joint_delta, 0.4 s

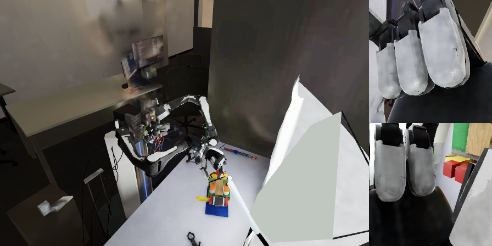R joints -6 -99 57 100 76 135, 480 -32 255, 33 -56 -76, -87 -48 -2, 46, tips 32 110 77, 35 39 82, 22 77 10, 38 76 -3, 52 74 -17. L joints 56 -61 74 133 -94 88, 188 240 31, 0 -10 -99, -100 1 0, 4, tips 33 -83 70, 34 -52 72, 21 -71 12, 35 -70 -1, 51 -70 -13. Camera 782 -809 1092, -45 72 -53, 85 53 0

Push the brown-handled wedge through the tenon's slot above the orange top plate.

R500500500500500500506t500499500i500501500m500500500r500500500 L455477490423528409496t500500500i500500500r500500500
